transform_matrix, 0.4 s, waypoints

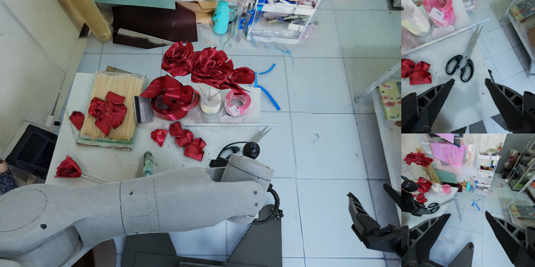R 357 -299 204, 78 23 -58, 27 -96 -2, 82. L 406 -52 53, 30 -10 -95, -29 -96 1, 72. Camera 269 41 734, 32 3 -95, 11 -99 1
right matrix: 0.565 0.267 0.780 0.357 0.141 -0.963 0.228 -0.299 0.813 -0.019 -0.582 0.204; gripper: 0.082
left matrix: 0.908 -0.293 0.299 0.406 -0.276 -0.956 -0.098 -0.052 0.314 0.006 -0.949 0.053; gripper: 0.072

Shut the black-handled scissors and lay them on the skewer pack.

left matrix: 0.697 -0.680 0.228 0.444 -0.646 -0.733 -0.213 -0.035 0.312 0.001 -0.950 0.044; gripper: 0.082
